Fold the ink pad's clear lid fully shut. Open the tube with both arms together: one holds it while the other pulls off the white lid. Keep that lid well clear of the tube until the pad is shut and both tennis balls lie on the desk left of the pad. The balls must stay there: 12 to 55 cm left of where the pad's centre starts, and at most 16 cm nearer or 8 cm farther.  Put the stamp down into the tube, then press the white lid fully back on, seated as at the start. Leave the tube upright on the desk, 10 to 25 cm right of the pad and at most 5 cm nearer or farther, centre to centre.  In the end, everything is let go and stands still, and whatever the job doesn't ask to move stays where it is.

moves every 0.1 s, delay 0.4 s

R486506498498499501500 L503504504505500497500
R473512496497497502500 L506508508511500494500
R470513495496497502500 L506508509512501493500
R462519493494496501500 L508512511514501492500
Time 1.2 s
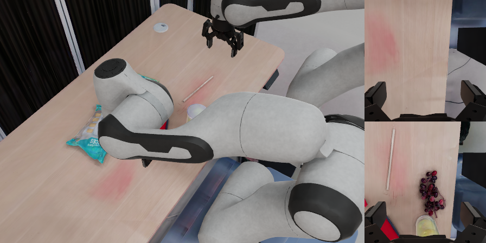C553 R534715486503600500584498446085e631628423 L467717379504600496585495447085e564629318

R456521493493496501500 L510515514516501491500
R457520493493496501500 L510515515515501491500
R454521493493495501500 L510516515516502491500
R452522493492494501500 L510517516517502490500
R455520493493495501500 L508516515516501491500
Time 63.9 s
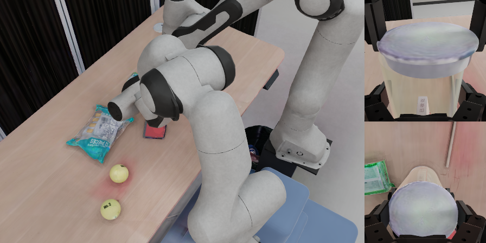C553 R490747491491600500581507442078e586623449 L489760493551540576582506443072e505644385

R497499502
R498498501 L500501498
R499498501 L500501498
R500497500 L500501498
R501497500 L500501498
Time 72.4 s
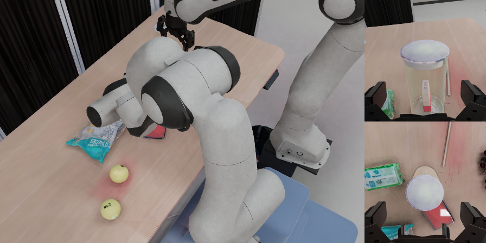C553 R493719496491600499581507442084e599621442 L477746476550541576581508442085e506635372

R497500501 L497492489
R497499502 L497493490
R497498502 L498495492
R497498502 L499497494
R498499501 L501498495
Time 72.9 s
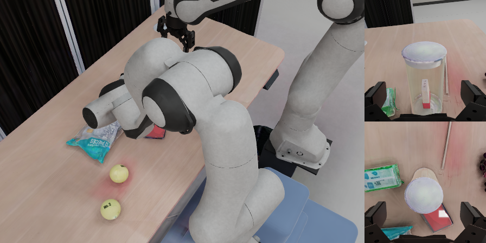C553 R493721496492600499582506443084e599621443 L475743473551541576581508442085e507633370

L501499496
L501499496
L501499498
hold
hold
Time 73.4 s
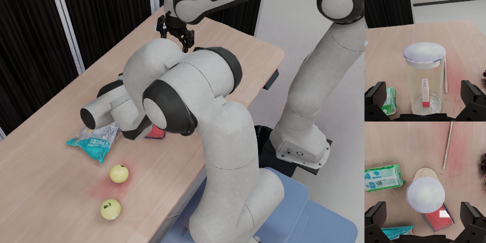C553 R493720497492600499582506443084e598621443 L475742472551540576581507442085e507633369

hold
hold
hold
hold
hold
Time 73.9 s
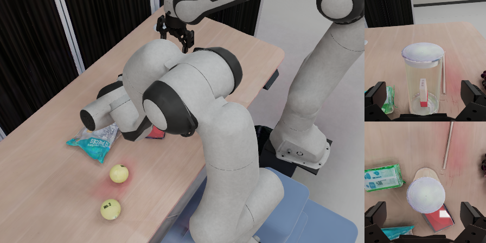C553 R493720497492600499582506443084e598621443 L475742471551540576582506443085e507632368

hold
hold
hold
hold
hold
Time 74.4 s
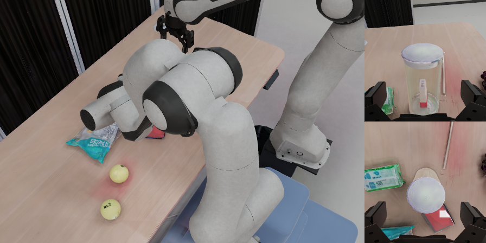C553 R493720497492600499582506443084e598621443 L475742471551540576582506443085e507632368

hold
hold
hold
hold
hold
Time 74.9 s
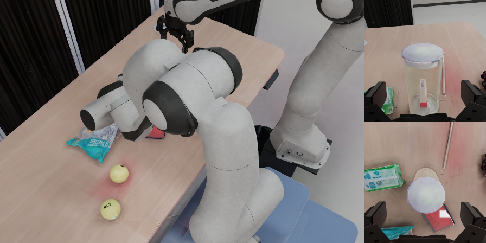C553 R493720497492600499582506443084e598621443 L475742471551540576582506443085e507632368

done
